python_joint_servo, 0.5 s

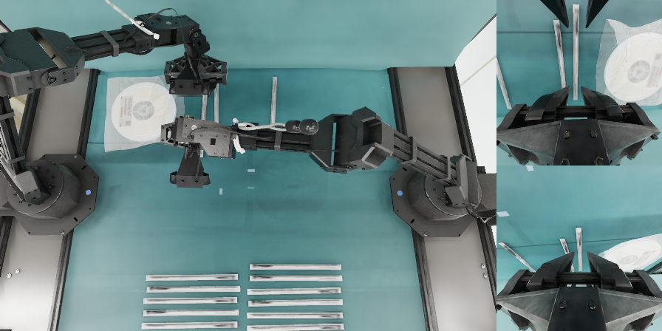R joints -8 56 -49 -18 77 -94, 148 118 47, 31 5 -95, 1 100 6, 26. L joints 42 30 -2 -9 70 136, 274 115 47, -21 1 -98, 1 100 0, 25. Camera -156 -16 796, 29 1 -96, 1 -100 -1
right.servo_j([-0.145, 0.977, -0.849, -0.316, 1.352, -1.633])
right.gripper.move(0.026)
left.servo_j([0.732, 0.532, -0.042, -0.163, 1.224, 2.382])
left.gripper.move(0.025)

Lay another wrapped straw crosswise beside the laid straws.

right.servo_j([-0.147, 0.988, -0.822, -0.319, 1.319, -1.622])
right.gripper.move(0.027)
left.servo_j([0.731, 0.547, -0.027, -0.164, 1.194, 2.393])
left.gripper.move(0.026)
